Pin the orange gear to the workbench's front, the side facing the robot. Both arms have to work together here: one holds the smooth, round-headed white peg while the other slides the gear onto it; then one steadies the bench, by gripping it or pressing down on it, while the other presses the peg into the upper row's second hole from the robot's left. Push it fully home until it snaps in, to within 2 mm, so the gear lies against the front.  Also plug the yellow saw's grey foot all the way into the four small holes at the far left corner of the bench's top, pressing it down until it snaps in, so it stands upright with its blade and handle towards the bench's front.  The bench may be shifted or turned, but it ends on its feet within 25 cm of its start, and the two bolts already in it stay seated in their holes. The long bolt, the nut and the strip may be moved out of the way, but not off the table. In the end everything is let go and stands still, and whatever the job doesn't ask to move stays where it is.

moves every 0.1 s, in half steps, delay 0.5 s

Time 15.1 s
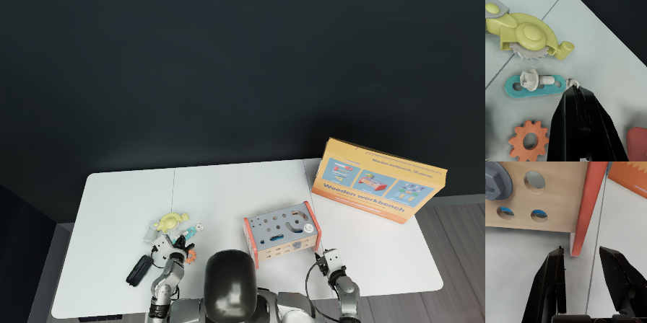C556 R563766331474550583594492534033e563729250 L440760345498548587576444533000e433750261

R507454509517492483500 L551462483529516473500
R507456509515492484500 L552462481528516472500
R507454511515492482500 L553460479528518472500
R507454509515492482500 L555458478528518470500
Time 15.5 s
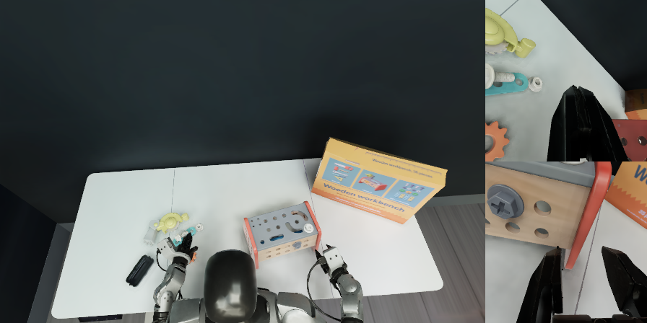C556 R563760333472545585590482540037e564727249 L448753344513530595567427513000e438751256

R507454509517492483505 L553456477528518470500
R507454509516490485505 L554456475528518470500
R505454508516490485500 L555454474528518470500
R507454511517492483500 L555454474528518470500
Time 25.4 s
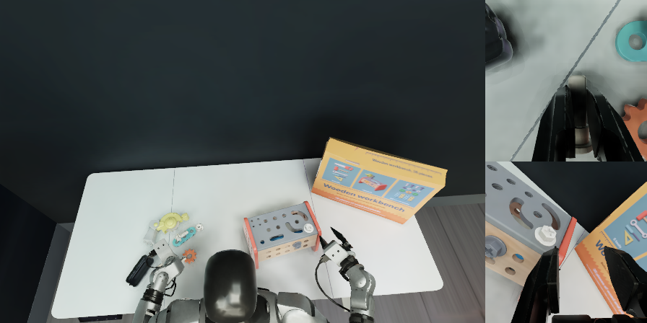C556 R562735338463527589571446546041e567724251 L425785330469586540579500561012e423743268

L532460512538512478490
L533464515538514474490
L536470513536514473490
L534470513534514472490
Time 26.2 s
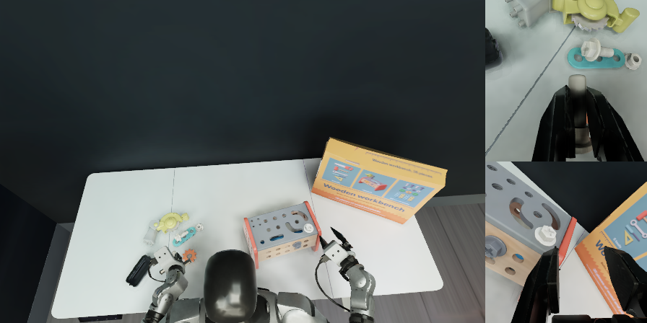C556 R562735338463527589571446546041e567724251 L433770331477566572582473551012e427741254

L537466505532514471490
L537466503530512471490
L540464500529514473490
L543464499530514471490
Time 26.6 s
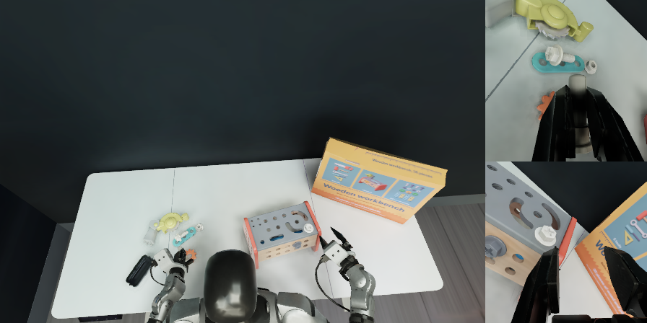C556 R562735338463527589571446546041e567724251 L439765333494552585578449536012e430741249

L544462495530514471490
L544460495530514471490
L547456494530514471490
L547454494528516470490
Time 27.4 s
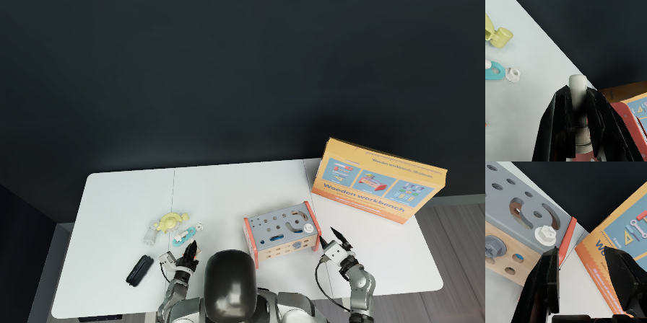C556 R562735338463527589571446546041e567724251 L454749336522508597556417494012e438744244

L552440492532516467490
L555442491531516469490
L555444491531518469490
L555442491531518469490
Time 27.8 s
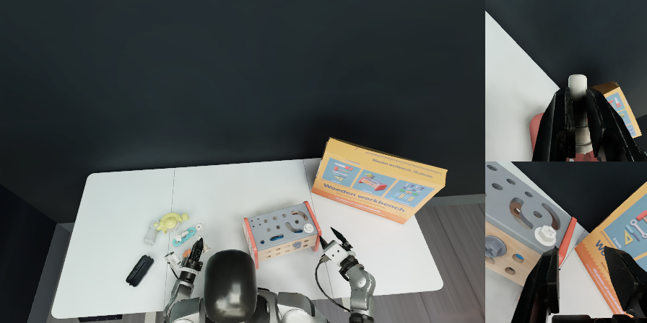C556 R562735338463527589571446546041e567724251 L461740335529485594540412474012e442747245

L538464491518512479490
L520484493508508490490
L511496493
L508498495
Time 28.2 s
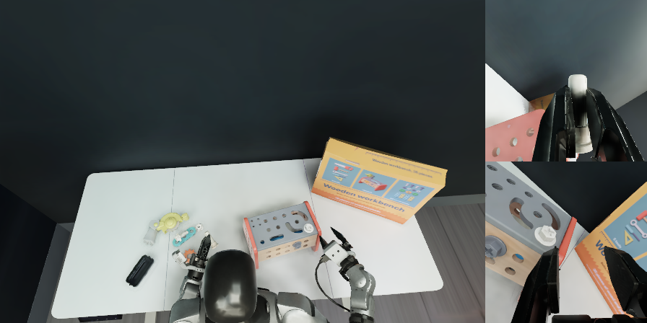C556 R562735338463527589571446546041e567724251 L470729335532461586521414453012e447751248

L506498496
L506498496
L506498496
L503498497
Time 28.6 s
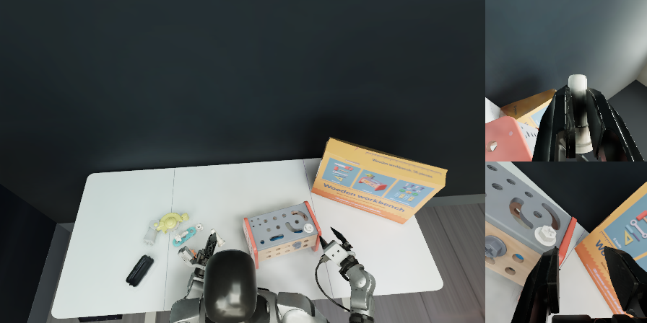C556 R562735338463527589571446546041e567724251 L473725334532451581513417445012e450753251

hold
hold
hold
hold
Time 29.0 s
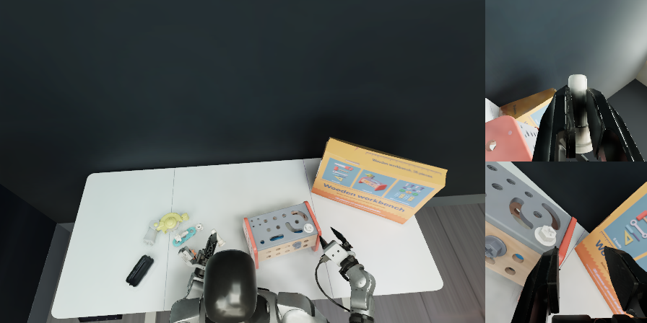C556 R562735338463527589571446546041e567724251 L474725334533451581512418445012e450753251

hold
R496500500503498499500e499504502
R485500505504494495500e500508506
R471502510506488489500e502512511
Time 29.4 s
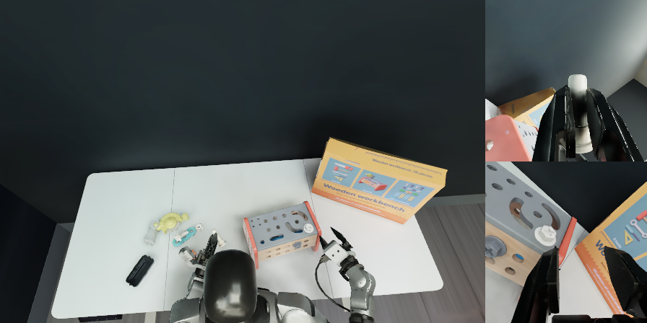C556 R562735338463527589571446546041e567724252 L474724334533450580511418444012e450753251

R451504516510480485500e504516518
R433502520515472478500e505520526
R415500522521466474500e504524534
R401498520525462469500e505526538
R387494515530458464500e503528544
R377492509534454460500e503526550
R369488502542452456500e502524556
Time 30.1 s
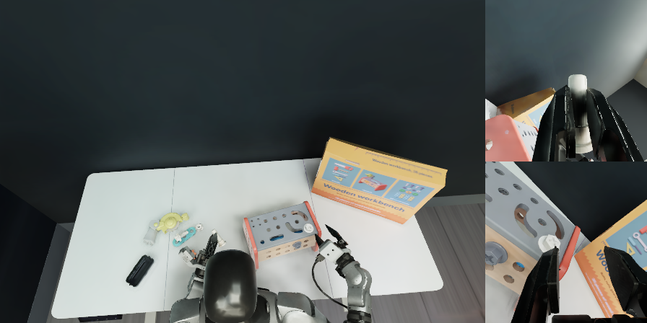C556 R557735340458524587564439548041e567726254 L474724334533450580511418444012e450753251

R366488493545448453500e501522560
R363488478550446452500e498520563
R366490469554446452500e497516565
R371494458559446452500e495510564
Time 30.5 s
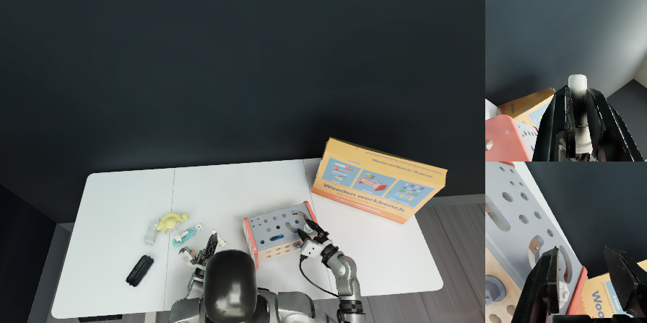C556 R538732345441519578536419546041e568731263 L474724334533450580511418445012e450753251

R379498452561448452500e494504566
R392504447561450452500e493500564
R403510445560452454500e489498562
R417514448561456457500e488494560
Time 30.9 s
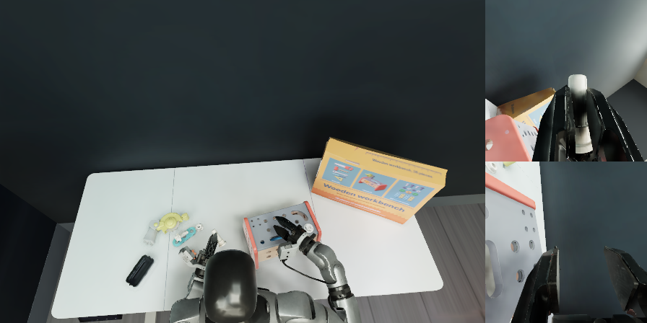C556 R518729344425516565504404527041e568735273 L474724334533450580511418445012e450753251

R429518450558460460500e489492553
R442520455555464463500e490488550
R453520461549468467500e490488543
R463520467543472471500e490488537
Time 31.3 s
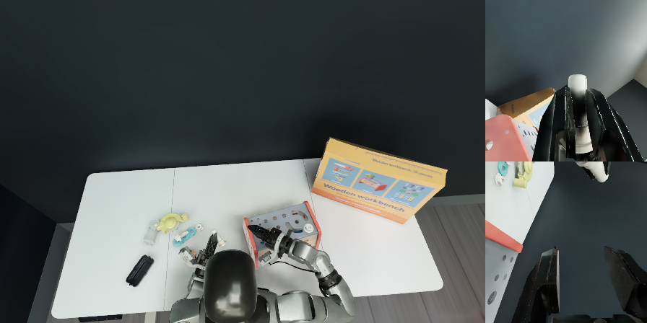C556 R498727337413518546474404487041e567736284 L474724334533450580511418445012e450753251

R471518474536478477500e491490529
R481514482528484483500e494492521
R488510487517490489500e495494513
R492506493508494495500e497498507
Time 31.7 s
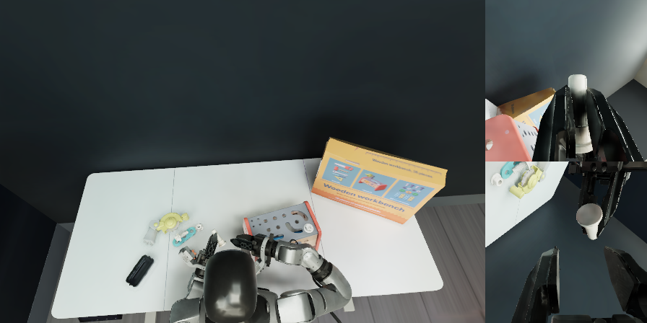C556 R487728329409525532461424448041e565734294 L474724334533450580511418445012e450753251

R495502496505496498500
R495500496
R497500497
R497500497
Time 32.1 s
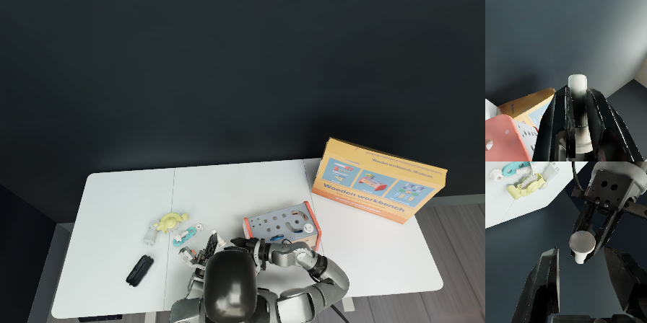C556 R482731325409531527460442429041e564733298 L474724334533450580511418445012e450753251

hold
hold
hold
hold
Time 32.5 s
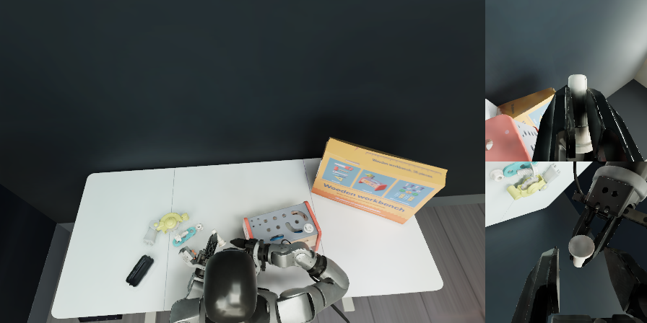C556 R482731325409531526460444428041e564732299 L474724334533450580511418445012e450753251

R493502502
R488502504502498501500
R485506507
R488508510501500498500
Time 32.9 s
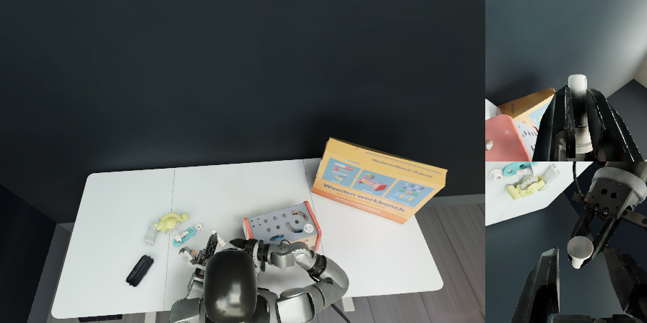C556 R482731325409531526460444427041e563733299 L474724334533450580511418445012e450753251

R486510508501498498500
R486510508
R492508505
R496504505501500498460
R500502504501502498460
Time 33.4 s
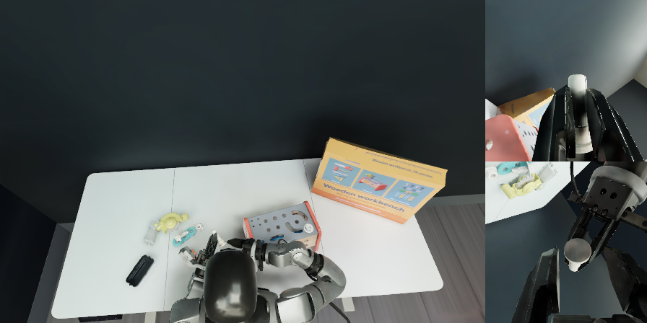C556 R479731325408530525462445426041e562733301 L474724334533450580511418445012e450753251

R501500503500500500473
R501500503500500500474
R501500503500500500474
R501500503500500500474
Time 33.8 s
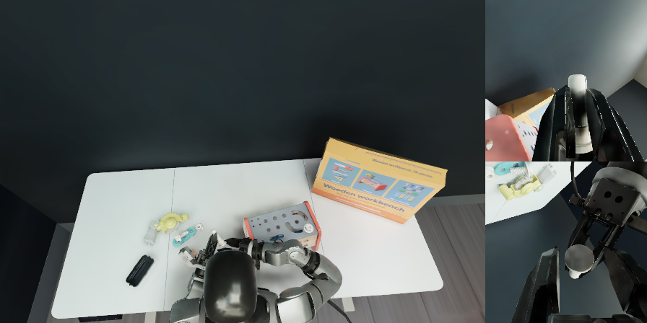C556 R477733326408531524462446425027e560734302 L474724334533450580511418444012e450753251

hold
hold
hold
hold
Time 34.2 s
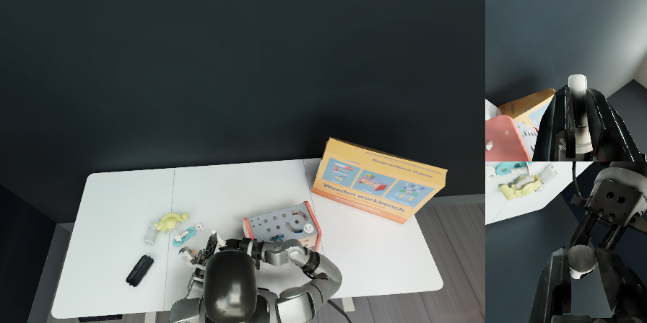C556 R477733326408531524463446425026e560734303 L474724334533450580511418445012e450753251

L502500501500500500520
L500500500500500500520
L500500500500498500516
hold
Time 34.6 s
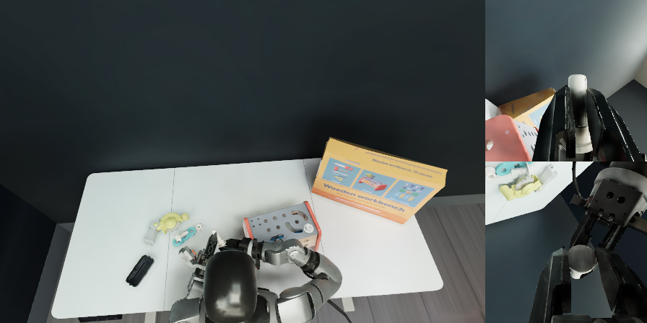C556 R477733326408531523463446425026e560734303 L474724334533451581511417445012e450753251

hold
hold
hold
L490500492500500500510
L483498487500500500510
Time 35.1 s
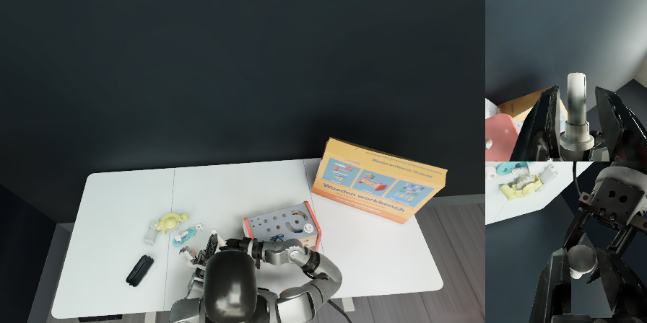C556 R478733326408531524463446425026e560734303 L474724334533451580511417445031e450753251

L480496484500500500506
L482494487
L485494488
L486494491
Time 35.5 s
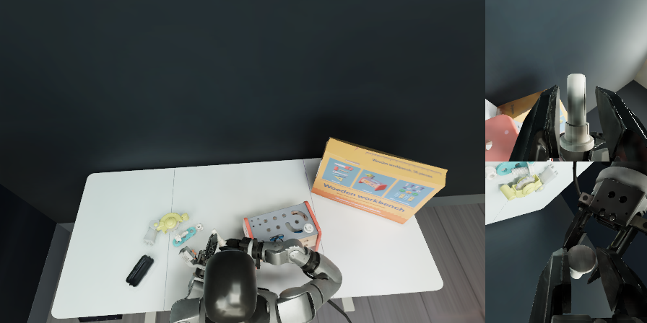C556 R478733326408531524463446425026e560734303 L474725334532451581511417445035e450752250

L488496491
L488496493
L488496493
L488496493
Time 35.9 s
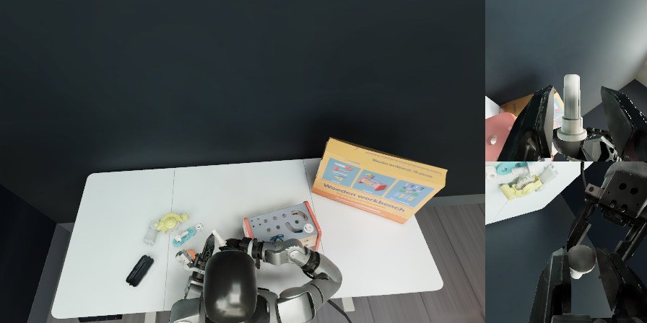C556 R478733326408531524462446425026e560734303 L471724331533451581512417445041e448750247

L491498495
L494498498
hold
hold
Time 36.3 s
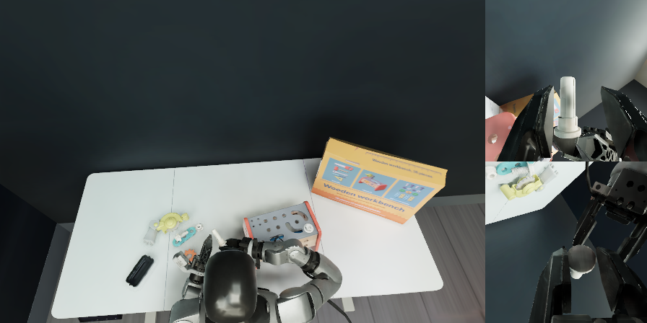C556 R478733326408531524462446425026e560734303 L470724330533451581512417445041e447749246

L502508501496502505500e494498500
L511534504487506523500e479492499
L521576508473508550500e460482498
L517620506462510580500e444472500
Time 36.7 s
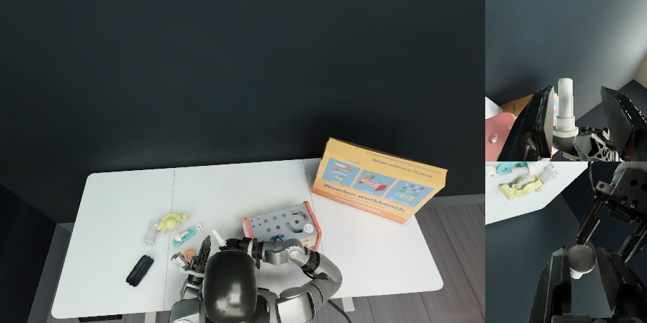C556 R478733326408531524462446425026e560734303 L469724329533451581512417445041e445748245

L497656501453510602500e433462503
L463674495451506618500e427452507
L423672490455502626500e429446514
L384652491463500627500e433444520
L361618495471498622500e442444523
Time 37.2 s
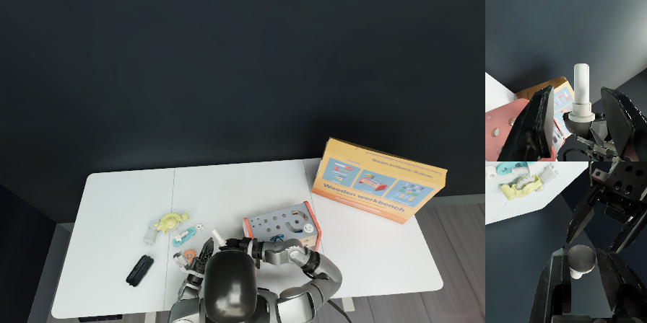C556 R478733326408531524462446425026e560734303 L472734330547472584530416455041e439745246

L354582501482496611500e452448525
L372546505490496588500e464458521
L405520509496496561500e480474514
L443504509501496532500e491488507
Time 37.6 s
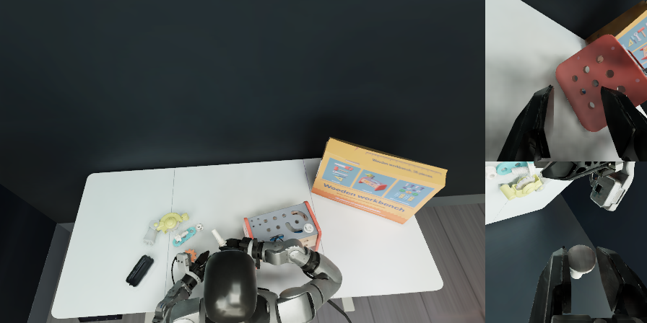C556 R478733326408531524462446425026e560734303 L466760328552526581575441471041e429738247

L467500507503496516500
L478498507504496508500
L482496508502496505500
L484496509502496505500
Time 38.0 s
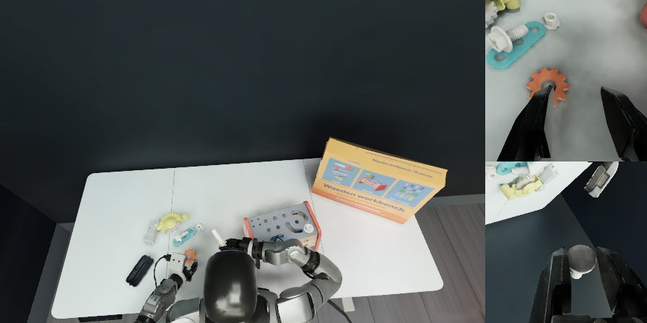C556 R478733326408531524462446425026e560734303 L445775327525561575596493474041e420729251

L485496507
L487498506
L492496505
L495498502
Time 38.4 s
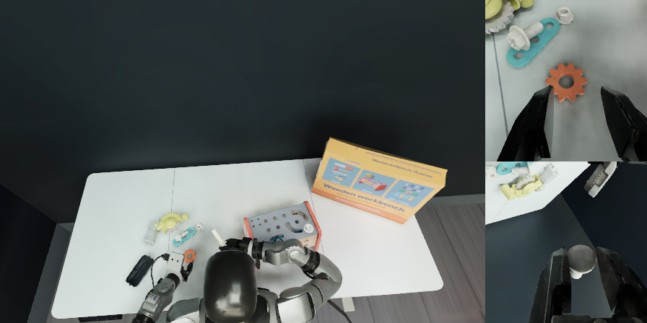C556 R478733326408531524462446425026e560734303 L443775327522562575597497474041e420728251

hold
hold
hold
L503518510500500500518
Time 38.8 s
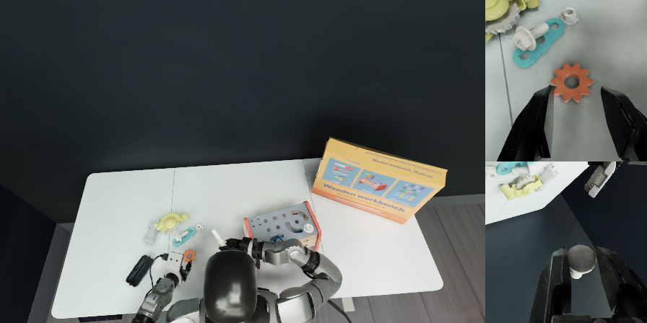C556 R478733326408531524462446425026e560734303 L441775327520562576597499475041e420728251

L506536519500500500518
L508546524500500500517
L508550518498500499508
L507548515
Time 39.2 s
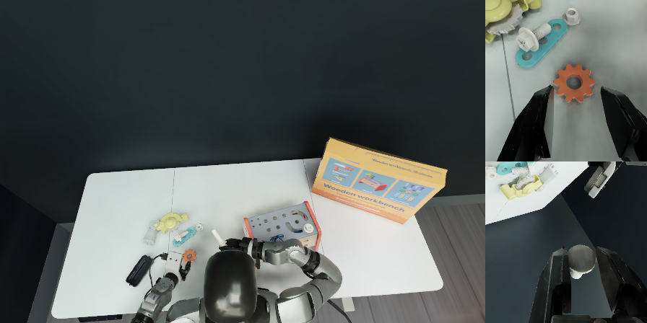C556 R478733326408531524462446425026e560734303 L441775327519562576597500476041e420729252

L507542515
L505528508
L505512504
L506502502
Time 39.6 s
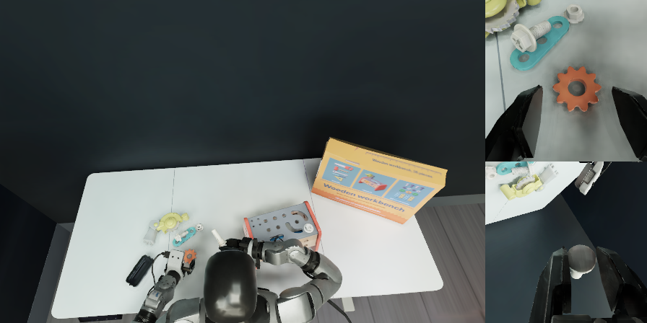C556 R478733326408531524462446425026e560734303 L441780331519562576597499477063e420733254

L506500502
L506500502
L504500501500502500460
L502500501500502500460
